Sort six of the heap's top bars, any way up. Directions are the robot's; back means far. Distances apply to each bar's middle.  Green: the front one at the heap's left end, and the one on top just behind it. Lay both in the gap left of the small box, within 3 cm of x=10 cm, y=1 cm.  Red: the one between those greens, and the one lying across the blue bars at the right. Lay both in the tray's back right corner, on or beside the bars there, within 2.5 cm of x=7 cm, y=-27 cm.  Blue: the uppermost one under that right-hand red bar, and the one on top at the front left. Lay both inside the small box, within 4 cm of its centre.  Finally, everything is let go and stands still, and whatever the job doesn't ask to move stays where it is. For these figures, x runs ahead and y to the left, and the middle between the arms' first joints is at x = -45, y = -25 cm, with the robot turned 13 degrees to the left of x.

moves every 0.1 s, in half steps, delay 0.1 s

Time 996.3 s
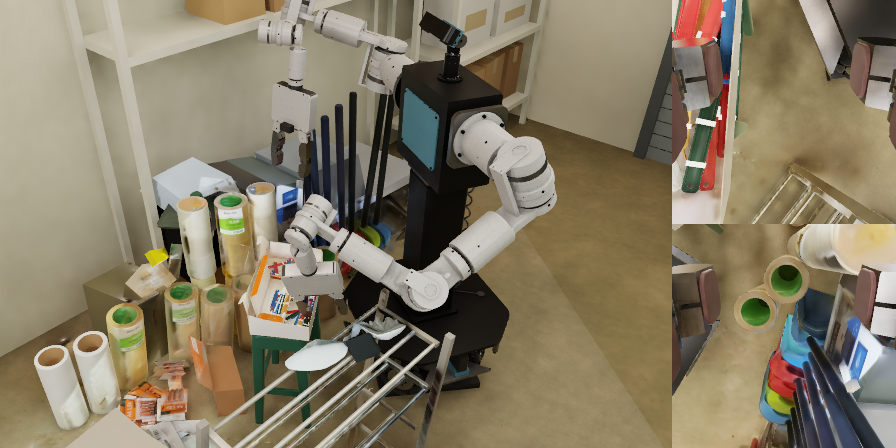C534 R461760712490599496421495561101e461665795 L490824605513590543599490492102e550749540

L503504501
L501504502
hold
hold
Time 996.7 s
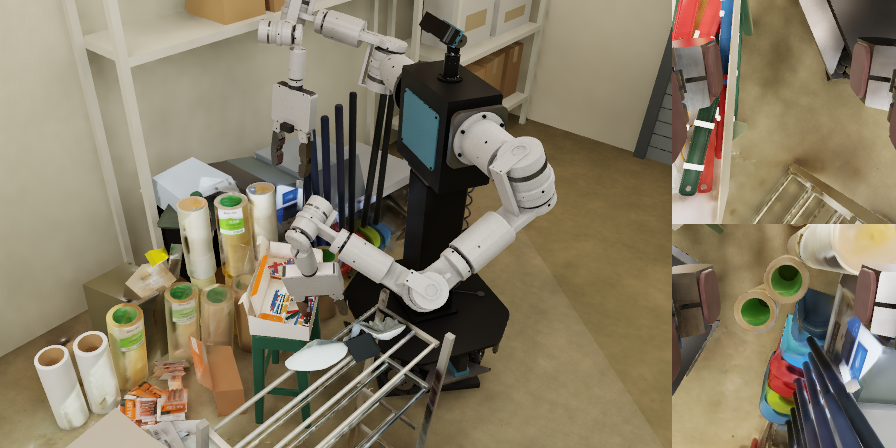C534 R461760712490599496421495561101e461665795 L491824605513590543599490492102e550750540

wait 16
L499500498
L498500496
L500500496
L500500496
L497500495
L499500494
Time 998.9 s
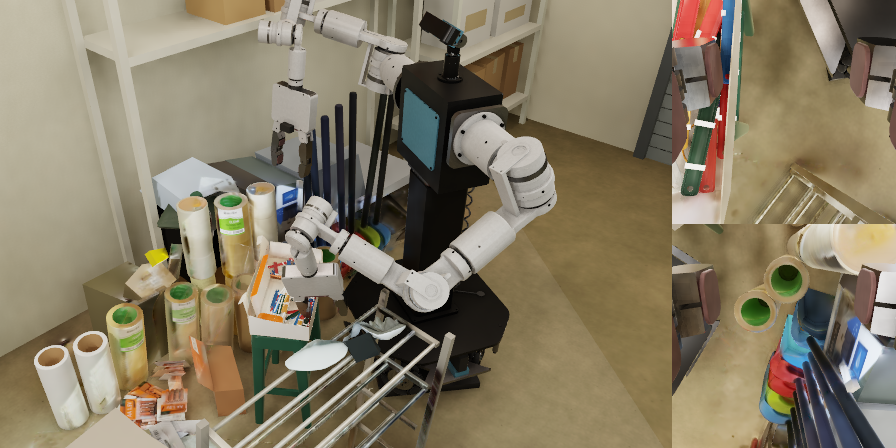C534 R461760712490599496421495561101e461665795 L490824604512589543599490491102e550750540

L500500496
hold
hold
hold
hold
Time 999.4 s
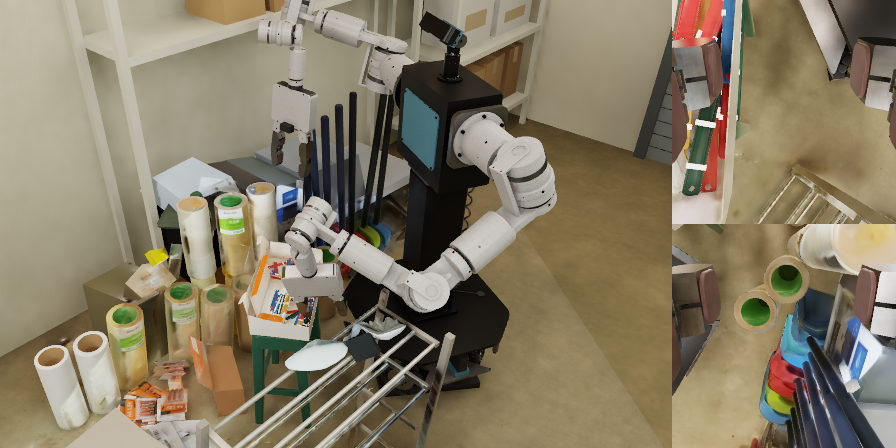C534 R461760712490599496421495561101e461665795 L490824604512589543599491491102e550750540

L499496498
L498492496
L498490496
L498490496496498500500
L498490496491500500500
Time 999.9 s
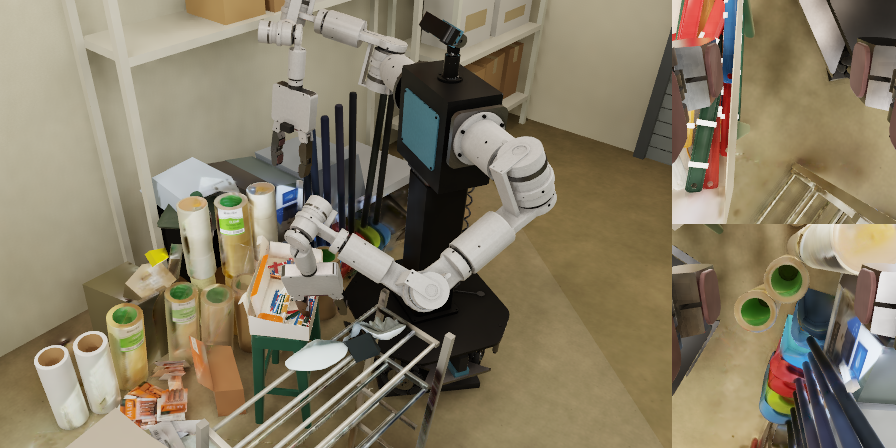C534 R461760712490599496421495561101e461665795 L490823604512589543599491491102e550749540

L498488496491500500500
L499492498
hold
hold
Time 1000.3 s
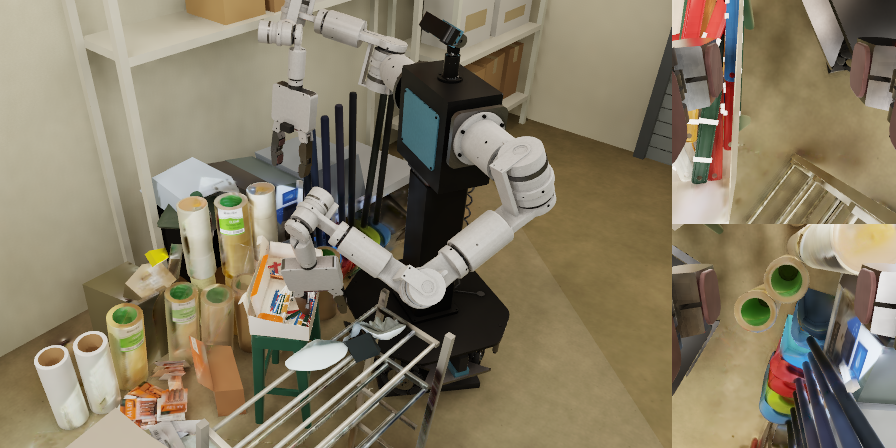C534 R461760712490599496421495561101e461665795 L490821604512591539599491490102e548748541

hold
L500492496496498500500
L501484493491498500500
L501482493487500501500
L503484492486500502500
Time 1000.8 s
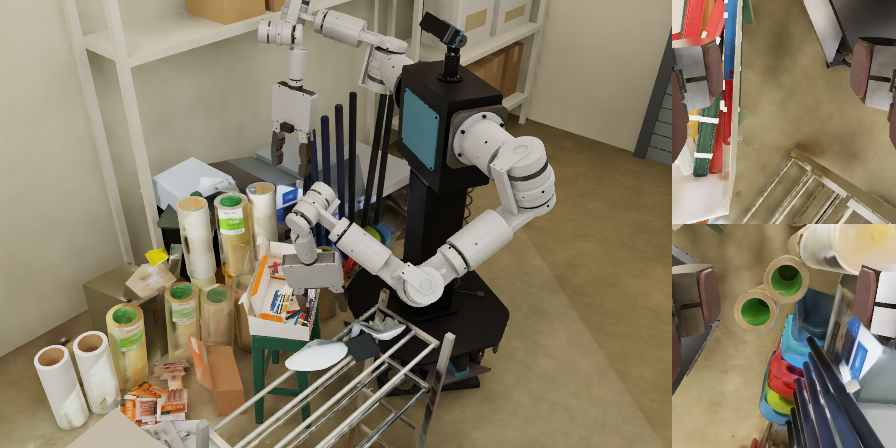C534 R461760712490599496421495561101e461665795 L490819603512593535599491491102e547747542

L505486491483500501500
L505486491482500500500
L500490496489500501500
L499496498
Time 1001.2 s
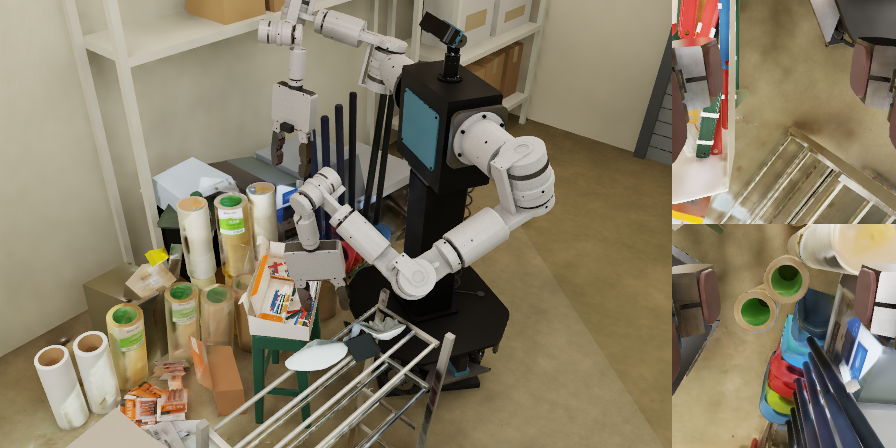C534 R461760712490599496421495561101e461665795 L491816602512596525599490490102e544745545

hold
hold
hold
L499496494489498501500
L502494490478500501500
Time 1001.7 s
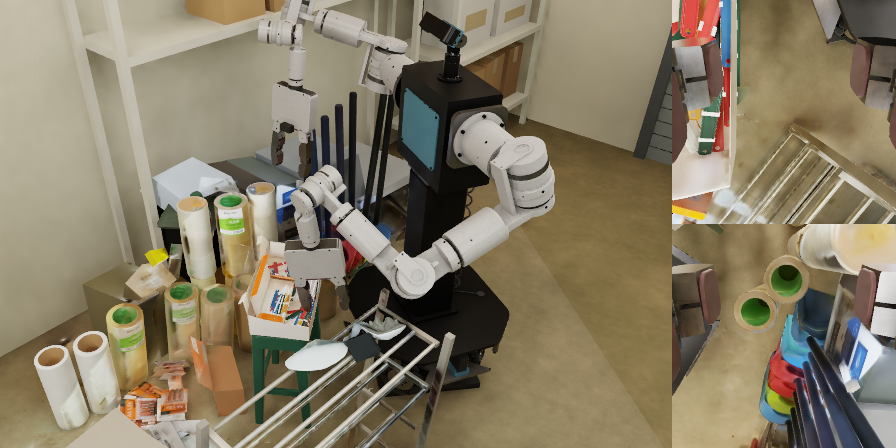C534 R461760712490599496421495561101e461665795 L491816602511597523599491490102e543744546

L502492490474502501500
L502492490472500502500
L500494491477500502500
L499496498483504501500
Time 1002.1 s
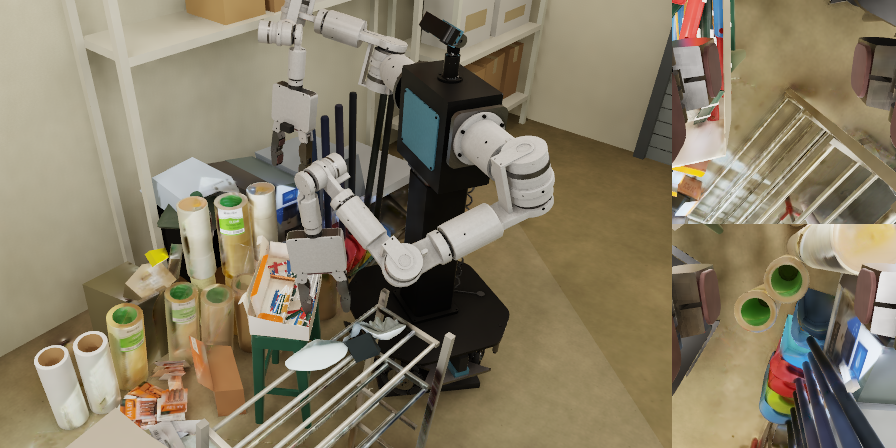C534 R461760712490599496421495561101e461665795 L492815598511599504599490492102e538741552

L499496498486502502500
L501498497487502501500
L502500499493502499500
hold
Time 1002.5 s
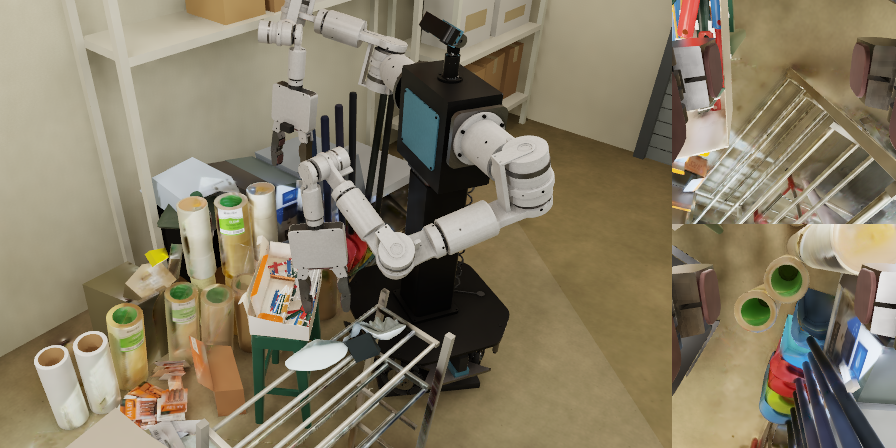C534 R461760712490599496421495561101e461665795 L492814598510599495599490491102e536739557

hold
hold
hold
L500502496490500502500
L500502491479502503500
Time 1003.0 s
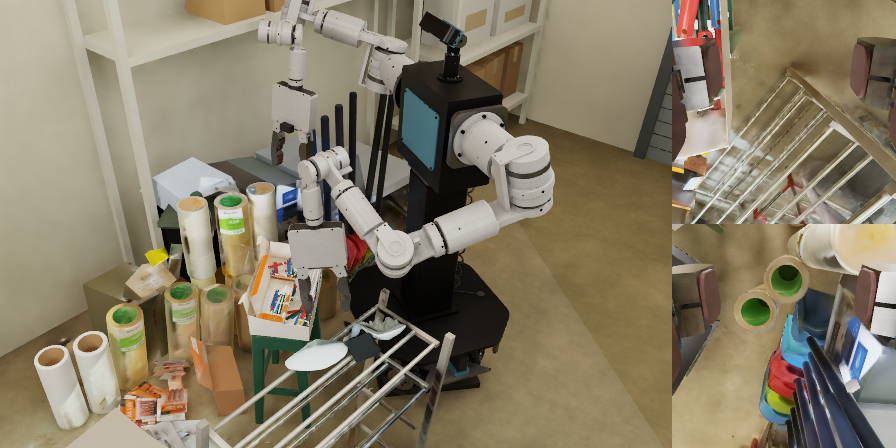C534 R461760712490599496421495561101e461665795 L492814597510599493599490492102e535738559

L500500491481502502500
L500498491487502500500
L501498493491502500500
L500498491498500501500e506510508
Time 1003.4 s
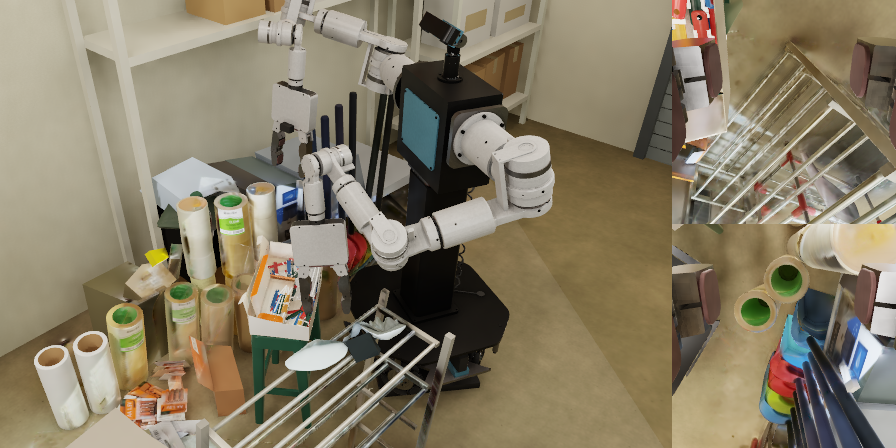C534 R461760712490599496421495561101e461665795 L492815595509598481599489492102e534737563

L500498491504500500500e508514498
L501498493
L499498489504500498500
L498498492
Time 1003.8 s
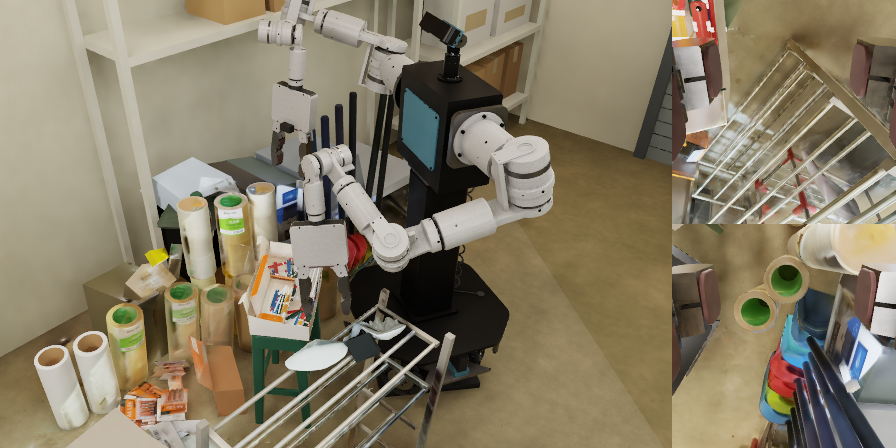C534 R461760712490599496421495561101e461665795 L492814594509598482599489491102e534738563

L499498494
L500498496503498501500
L499498494
L499498494504500500500
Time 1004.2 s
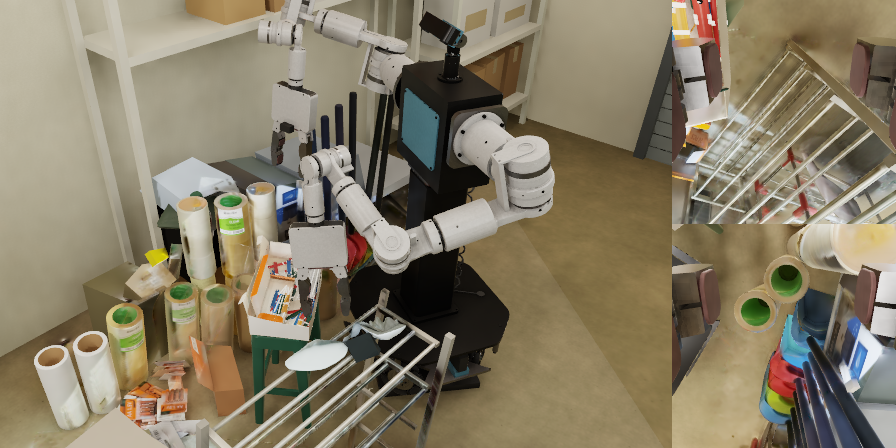C534 R461760712490599496421495561101e461665795 L492813592509598484599490492102e535739562

L500500496
L500500496e506508499
L500498496502500499500
L501498497504500498500
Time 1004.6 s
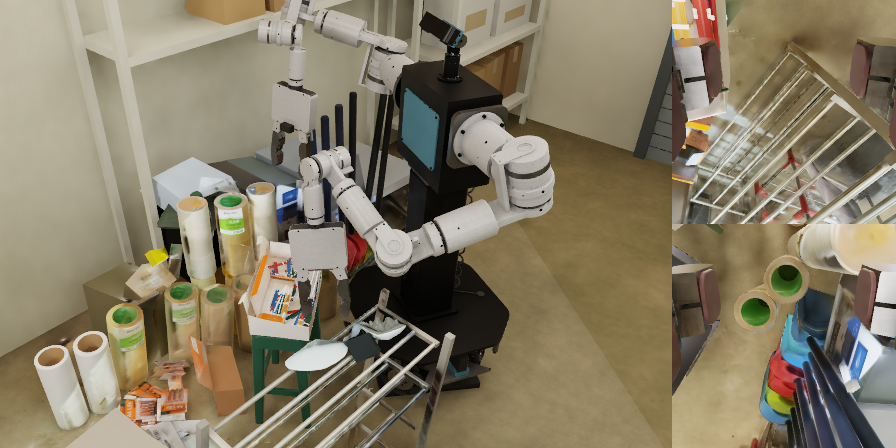C534 R461760712490599496421495561101e461665795 L492813591509599485599490491102e536739560

L500500496504500500500
L500500496
L500500496502500499500
L500498496504500498500
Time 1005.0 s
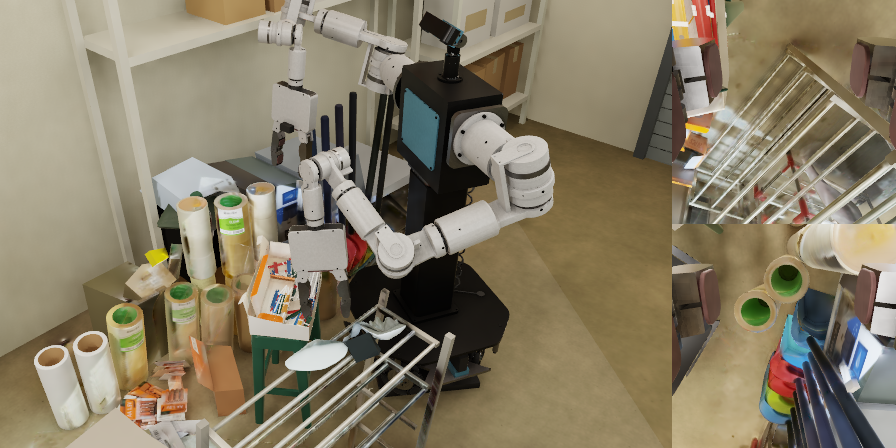C534 R461760712490599496421495561101e461665795 L492813590509599488599490491102e536740558

L499498494
L499500494503498501500
hold
hold
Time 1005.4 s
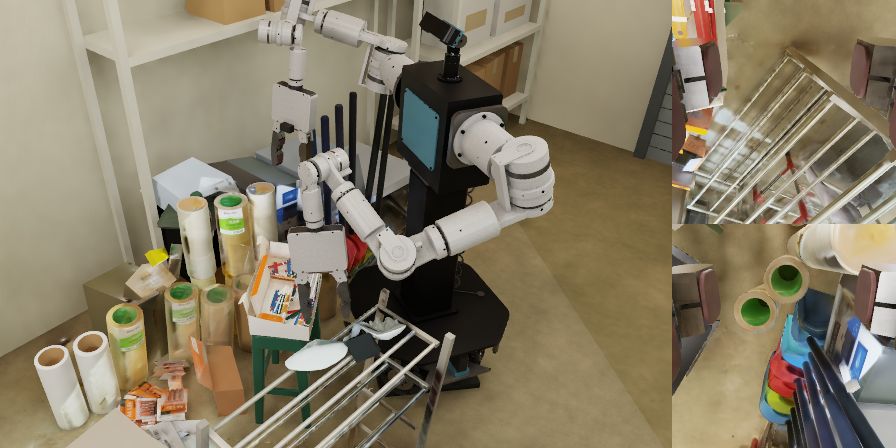C534 R461760712490599496421495561101e461665795 L492813589509599489599490492102e537740557

hold
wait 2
L498500496503504501500e504500485
L495502485509512505500e515504451
L499504470513520509500e531508415
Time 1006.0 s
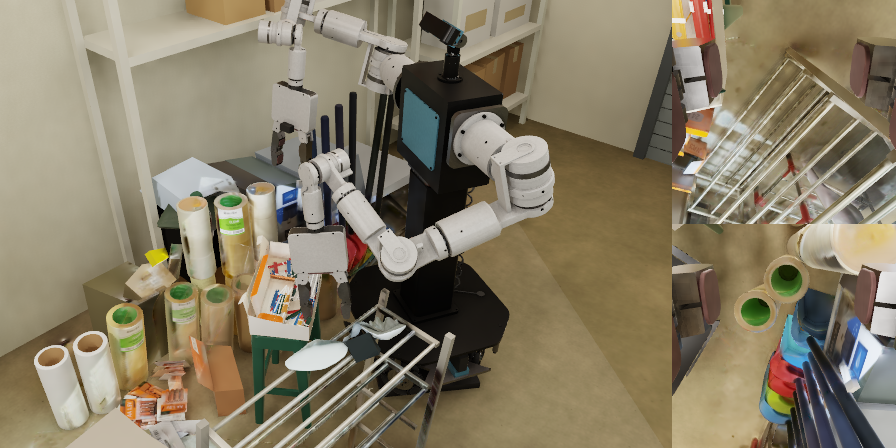C534 R461760712490599496421495561101e461665795 L492813588509599491599491489102e538740553

L509504463514524511500e544508396
L519504465513522509500e545506404
L516504473508516507500e535504433
L508502485504506503500e517502470
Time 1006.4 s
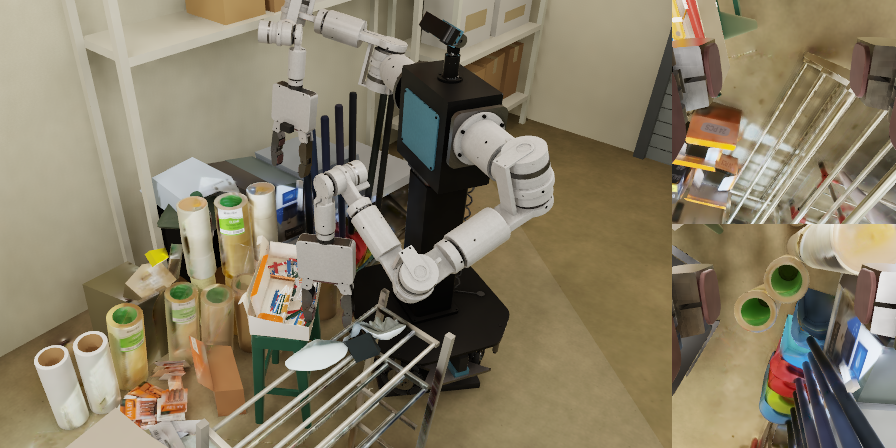C534 R461760712490599496421495561101e461665795 L494813582501600500596499473102e544741537

L502500495
hold
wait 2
L500500500500538500471
L500500500500578500471
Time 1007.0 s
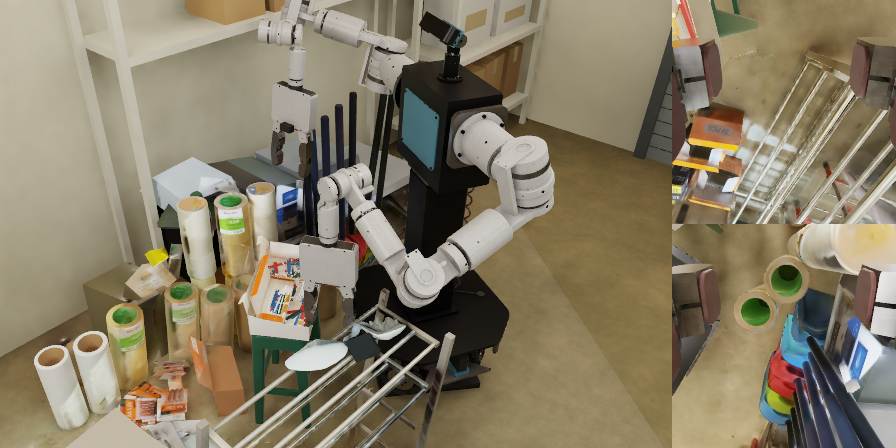C534 R461760712490599496421495561101e461665795 L495814582500600502594500465084e546741533

L498498496498586501500
L498498496498586501500e498488490
L498500496500586500500e500496496
L500502500500586500500
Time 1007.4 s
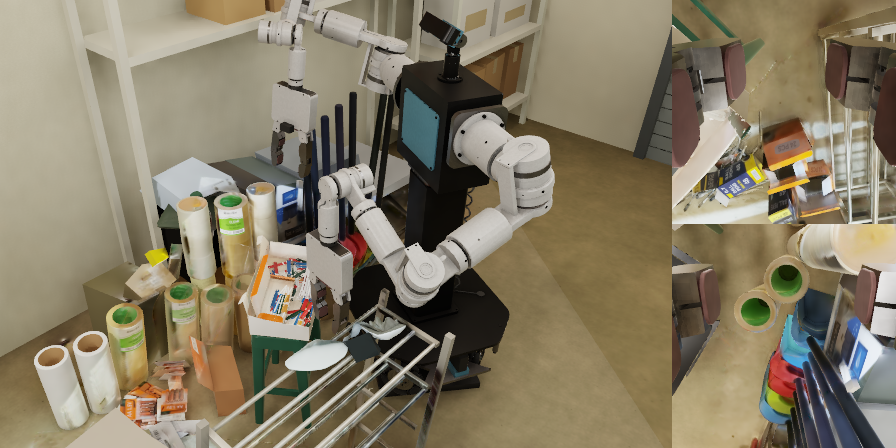C534 R461760712490599496421495561101e461665795 L494814582501600501553501415070e545737530

L500500500500586500500
L499498498500586500500
L498498496500548500500e502506504
L498498496500508500500e504518514
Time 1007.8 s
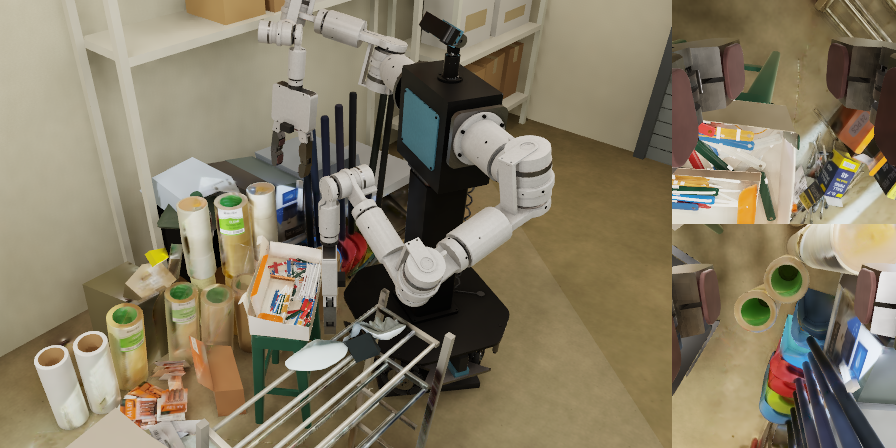C534 R461760712490599496421495561101e461665795 L494813582501600501495501400071e545734527

L504502505
hold
L500500500500500500505
hold
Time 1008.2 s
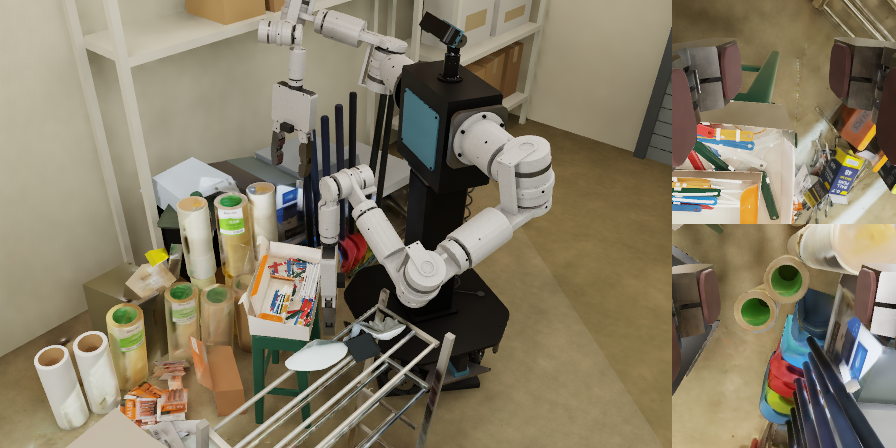C534 R461760712490599496421495561101e461665795 L494814581501600501494501400073e545736528

hold
hold
hold
hold
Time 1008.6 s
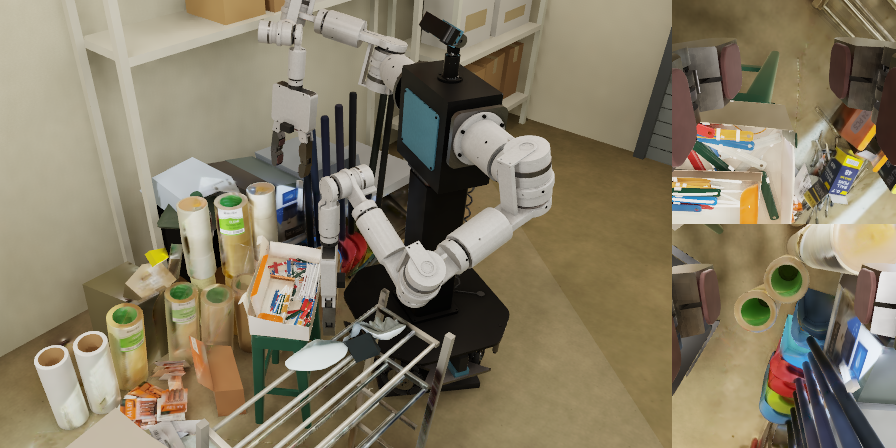C534 R461760712490599496421495561101e461665795 L494814581501600501494501400072e545736528

hold
hold
hold
hold
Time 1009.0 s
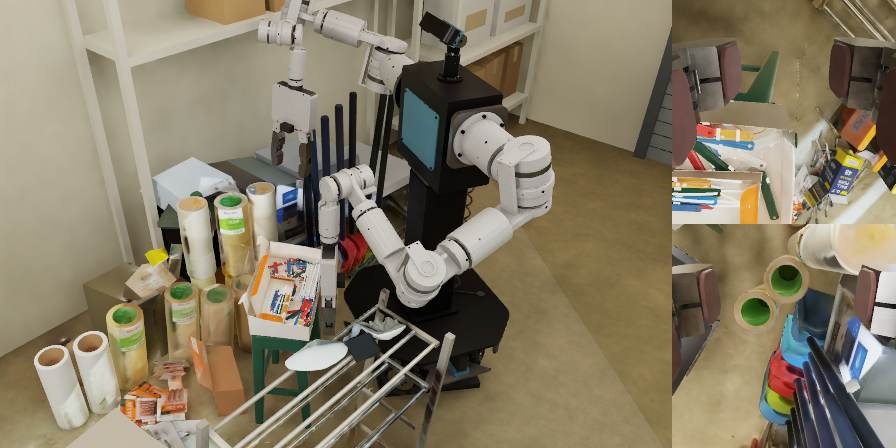C534 R461760712490599496421495561101e461665795 L494814581501600501494501400070e545736528

hold
hold
hold
hold
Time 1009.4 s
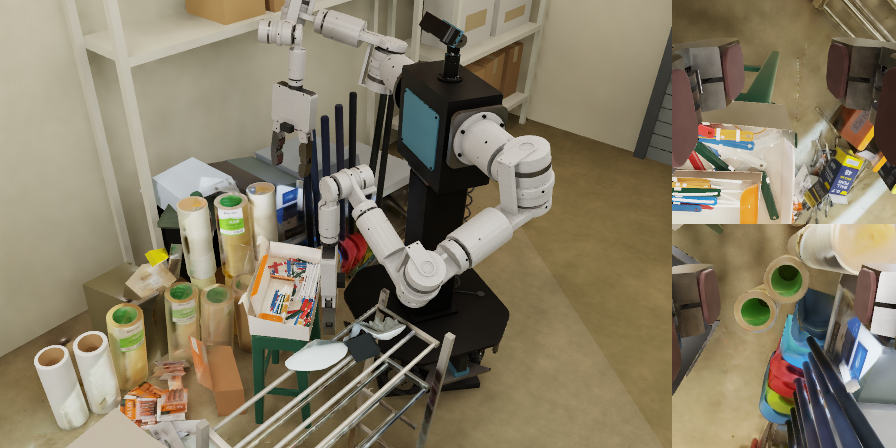C534 R461760712490599496421495561101e461665795 L494814581501600501494501400069e545736528

hold
hold
hold
hold
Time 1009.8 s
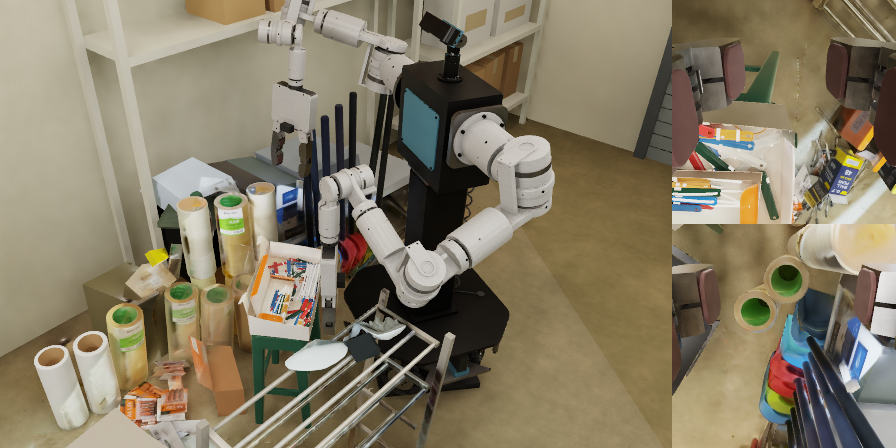C534 R461760712490599496421495561101e461665795 L494814581501600501494501400070e545736528

hold
hold
hold
hold
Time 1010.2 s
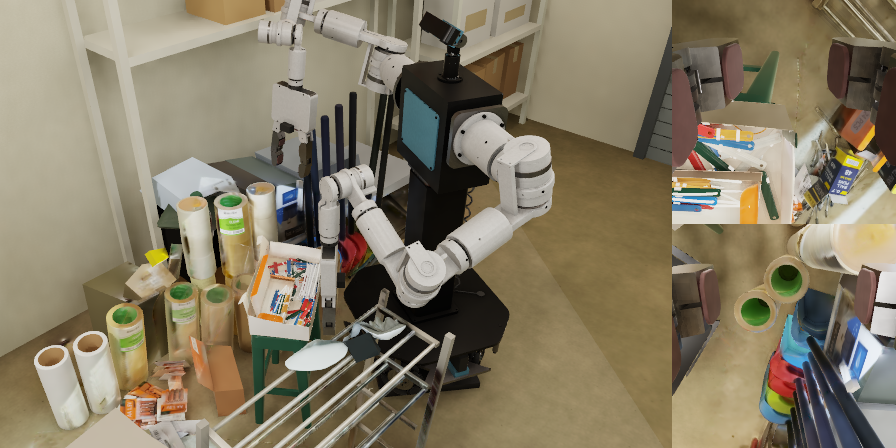C534 R461760712490599496421495561101e461665795 L494814581501600501494501400072e545736528

hold
hold
hold
hold
